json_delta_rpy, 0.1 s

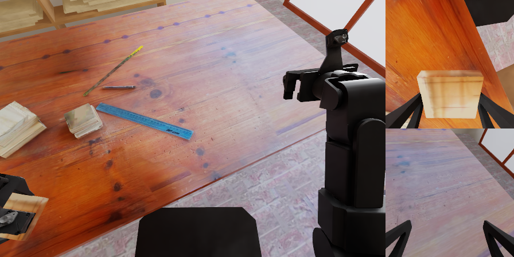R 552 -274 109, 84 -10 -54, -1 -99 16, 99. L 235 348 86, 0 1 -100, -99 15 0, 69. Base. Camera 216 25 433, 49 0 -87, -1 -100 0

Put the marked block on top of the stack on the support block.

{"left": {"position": {"x": 0.3, "y": 0.4, "z": 0.4}, "grip": 0.54}}
